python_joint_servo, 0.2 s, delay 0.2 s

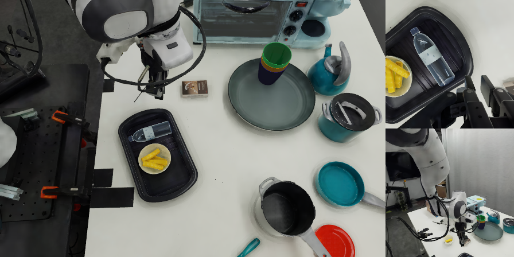R joints 0 9 15 -146 -13 151 43, 414 114 111, -7 -8 -99, 27 96 -10, 16. Camera 466 -281 692, 4 44 -90, 100 -7 1
arm.servo_j([0.009, 0.162, 0.255, -2.549, -0.228, 2.632, 0.751])
arm.gripper.move(0.016)

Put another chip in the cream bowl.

arm.servo_j([-0.134, 0.179, 0.145, -2.509, -0.227, 2.502, 0.401])
